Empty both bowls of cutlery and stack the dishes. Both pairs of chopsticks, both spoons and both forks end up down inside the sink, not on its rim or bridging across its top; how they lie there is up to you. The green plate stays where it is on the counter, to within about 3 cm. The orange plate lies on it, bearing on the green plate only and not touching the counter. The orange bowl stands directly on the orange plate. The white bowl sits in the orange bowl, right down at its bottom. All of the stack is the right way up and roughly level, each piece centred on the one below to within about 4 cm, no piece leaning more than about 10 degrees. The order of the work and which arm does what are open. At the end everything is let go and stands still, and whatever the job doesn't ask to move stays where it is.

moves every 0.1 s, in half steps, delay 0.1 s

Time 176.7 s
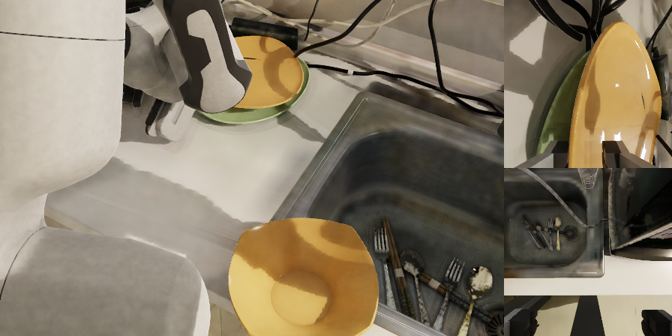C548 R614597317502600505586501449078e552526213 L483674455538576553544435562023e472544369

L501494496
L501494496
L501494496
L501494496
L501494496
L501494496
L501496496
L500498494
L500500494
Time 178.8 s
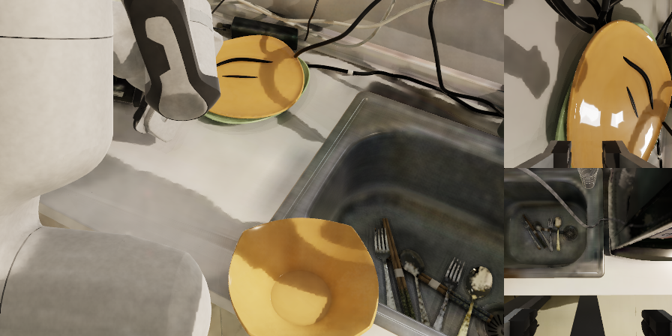C548 R614597317502600505586501449078e552526213 L480671450545582535550444566023e469540364

L490416457465528522500
L498422454466528526500
L501432451465530528500
L511448438472526530500
L521462428481522531500
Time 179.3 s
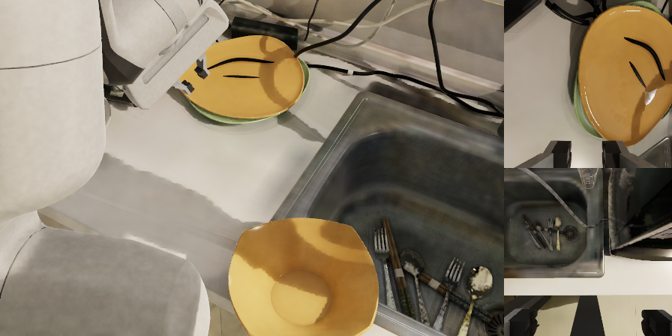C548 R614597317502600505586501449078e552526213 L480657442537593507570468564023e469530353

L533480420489516531500
L540492416495514529500
L541498418497514528500
L538500421498514528500
L536500423500514527505
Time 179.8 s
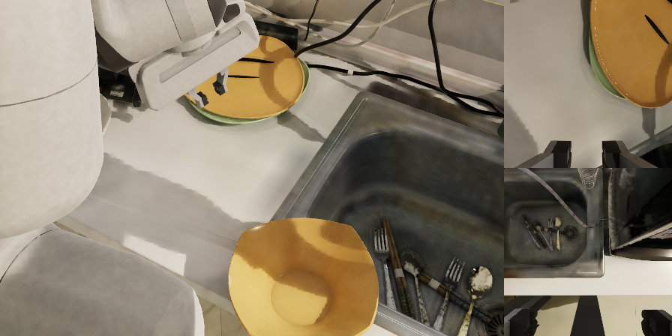C548 R614597317502600505586501449078e552526213 L488655426521598495581485557023e472525343

L538498427502512527505
L538498427502512527505
L540496428502512525500
L541496430502514525500
L541496432502514525500
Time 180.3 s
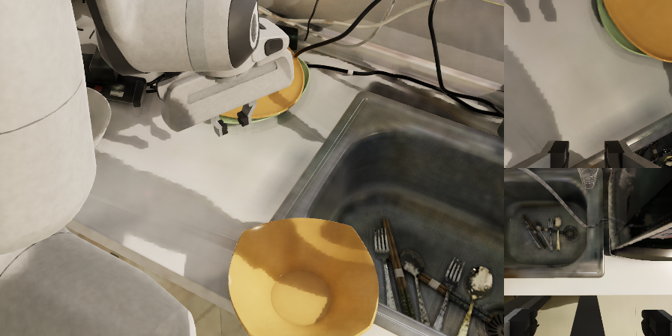C548 R614597317502600505586501449078e552526213 L497655410504600491587501549026e474522335

L543496432502514525500
L543496430501514523500
L544494429501514523500
L546494428501514523500
L551494429499514523505
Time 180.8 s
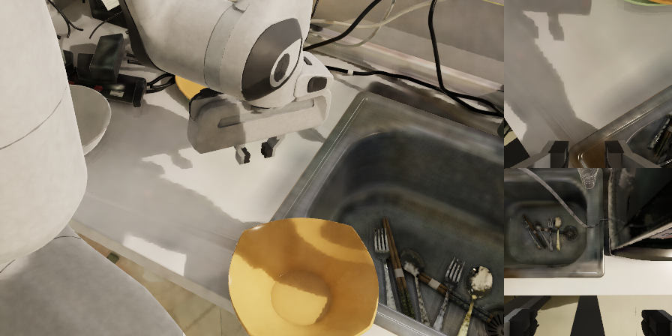C548 R614597317502600505586501449078e552526213 L506656394486598489590517540027e475520329

L555494430499514523505
L558494433499514523500
L561496436499516523500
L565496439500516525500
L568496444500516525500
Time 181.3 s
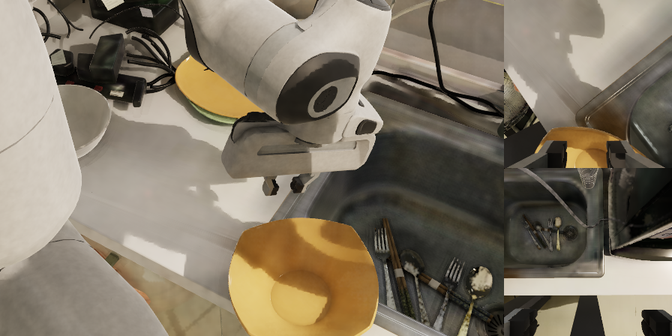C548 R614597317502600505586501449078e552526213 L514656379472595488590531531029e477519325

L575496453500516527500
L583498459500518527500
L590502465501518529500
L595510468499518530500
L598516471499518530500
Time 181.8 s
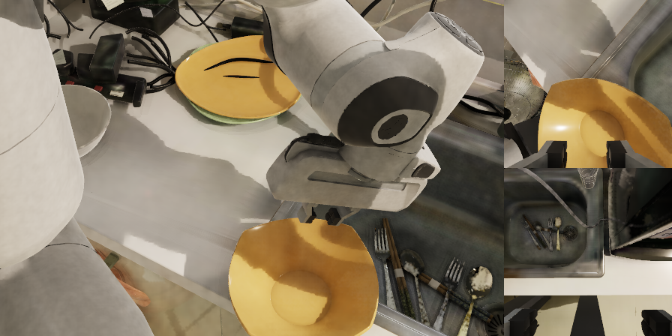C548 R614597317502600505586501449078e552526213 L527653365454588490586547520029e483521324

L600522472497518530500
L598528477497516528500
L593530483498516526500
L582532488499514523500
L570538501500512521500
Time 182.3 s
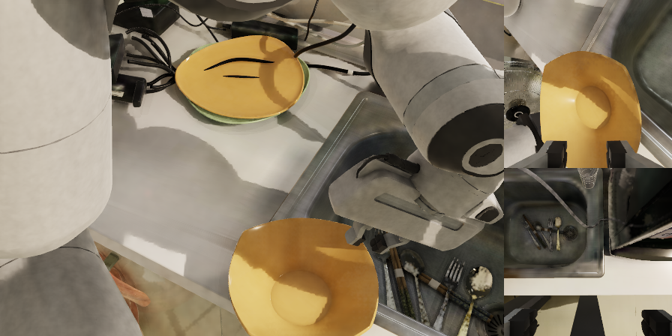C548 R614597317502600505586501449078e552526213 L539653358441580492580560511029e493525326

L557542509501510516500
L549542514500508515500
L543540516502506512500
L540536514502506512500
L540534514503506510500
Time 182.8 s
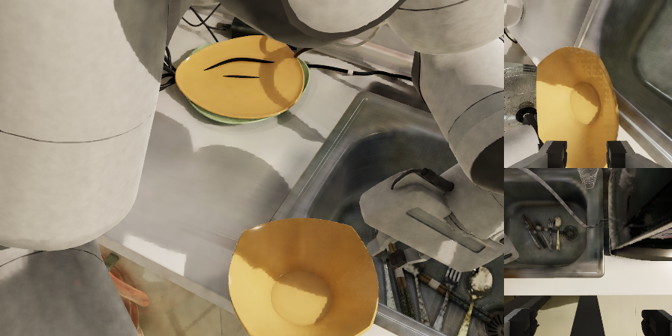C548 R614597317502600505586501449078e552526213 L543657357434575493575566506029e502530329

L540534512503506510500
L537532511502506508500
L533530512502506508500
L531526513504504505500
L528522514503504503500
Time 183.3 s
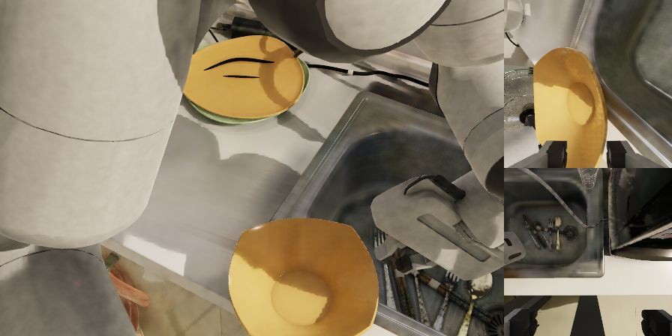C548 R614597317502600505586501449078e552526213 L546660357431572494572569504029e506532330

L525520513
L523518514
L523518512
L523518512
L520518510
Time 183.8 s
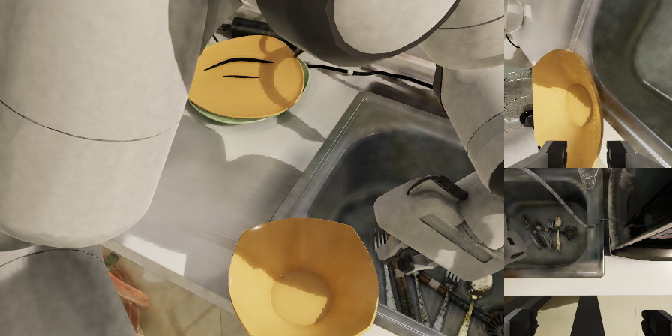C548 R614597317502600505586501449078e552526213 L547661358431572495572569504029e508534331

L514514506
L509508503
L503502501
hold
L498494501
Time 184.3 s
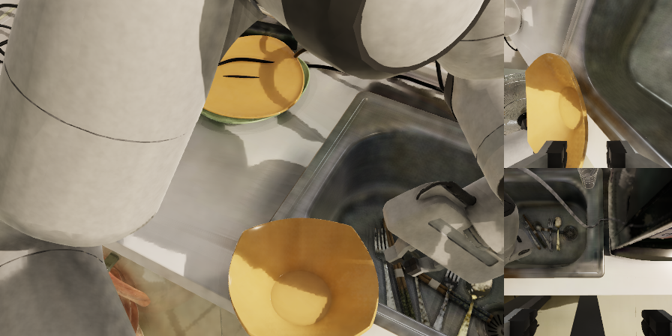C548 R614597317502600505586501449078e552526213 L549663358430572496571570504029e510536332

L496494499
L496494499
L496494499
L496494499
L496494499
L496494499
L496494499
L496496499
L495498497
L495500497
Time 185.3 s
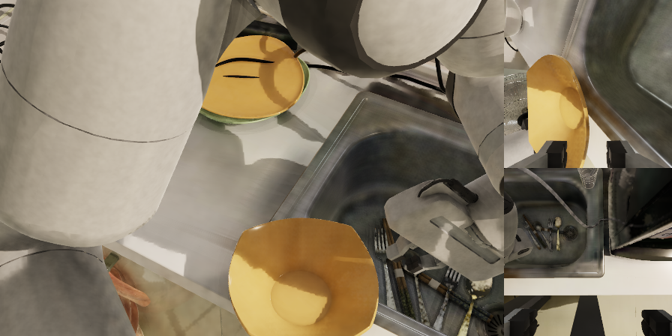C548 R614597317502600505586501449078e552526213 L549662359430572496572570504029e510536332

L495502497
L497502499
hold
hold
hold
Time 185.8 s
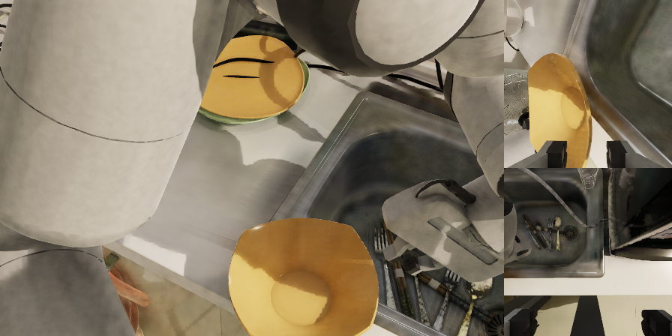C548 R614597317502600505586501449078e552526213 L549662358430572496571570504029e509535332

L480522498
L459544496
L450552495500502500500
L449552498
L461544498
L473538500
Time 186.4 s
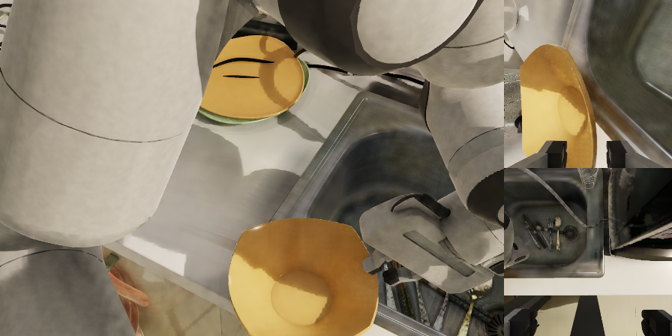C548 R614597317502600505586501449078e552526213 L541669357430572496572570503029e509535332

L482532504
L487528506
L494524506
L498520507
L500518506
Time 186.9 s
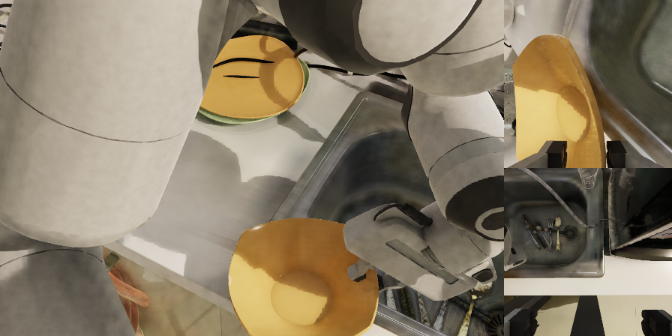C548 R614597317502600505586501449078e552526213 L538671357431572496572570503029e509536332

L502516508
L502516506500500500471
L504512505500500500471
L503508503500500500485
L505504503500500500495
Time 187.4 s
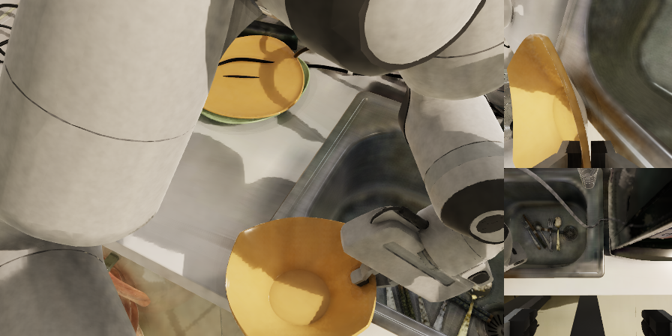C548 R614597317502600505586501449078e552526213 L538673357431572497572569503006e510536333

L505504503500500500495
L505504503500500500495
L505504503
L505502503
L504502501
L504500501
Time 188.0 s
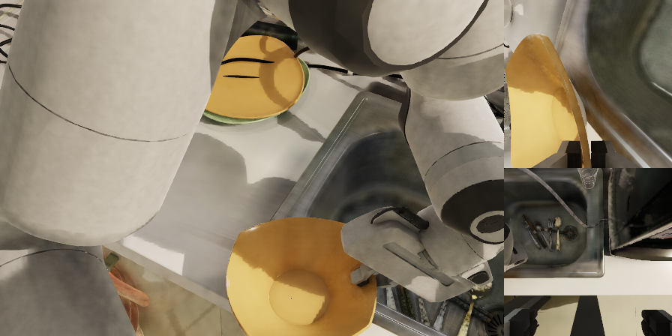C548 R614597317502600505586501449078e552526213 L538673357430572497572570503006e510537333

L504484501
L502470499
L502456499501500504494
L499442498501500508494
L499424496499500515495
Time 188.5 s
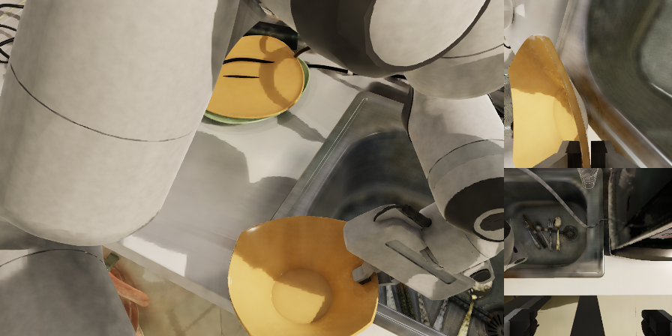C548 R614597317502600505586501449078e552526213 L539671358429570497570571504005e510537333

L498410492498500520495
L494422489499500517495
L494440487499502511495
L493456485
L488466483
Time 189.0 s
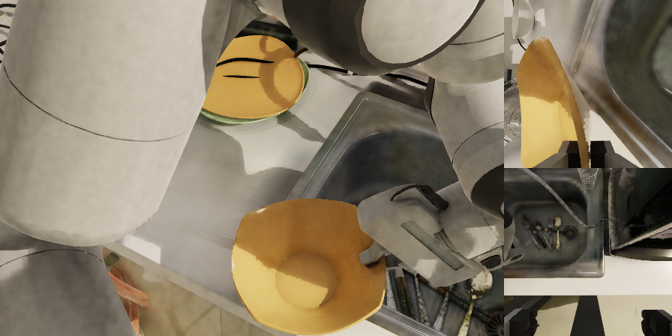C548 R614597317502600505586501449078e552526213 L539664359424565497565576505005e510536332

L488468483
L489468485
L491470486
L492478488
L491486490
